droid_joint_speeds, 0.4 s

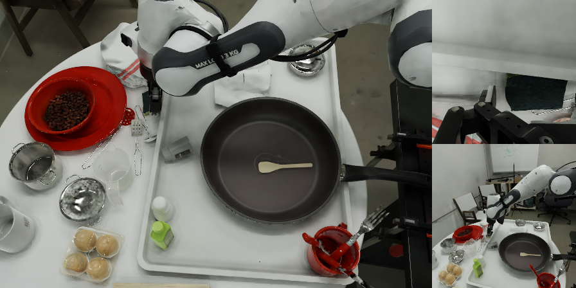R joints -18 74 5 -56 1 140 -29, 787 -193 20, 20 4 -98, -20 98 0, 89. Camera 557 303 785, 6 -45 -89, -99 -13 -1

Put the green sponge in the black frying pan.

[0.01, 0.08, 0.00, 0.10, 0.00, -0.02, 0.00, 0.00]
